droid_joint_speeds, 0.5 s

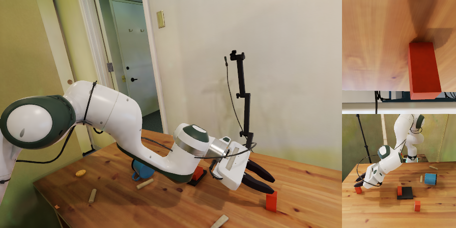R joints -4 31 -27 -97 -73 141 -20, 630 -463 89, 10 -88 -46, 99 11 0, 48. Camera 90 -547 506, 75 60 -29, 59 -80 -13

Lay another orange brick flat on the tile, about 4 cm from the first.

[0.00, 0.16, -0.01, 0.02, -0.07, 0.05, 0.18, 0.42]
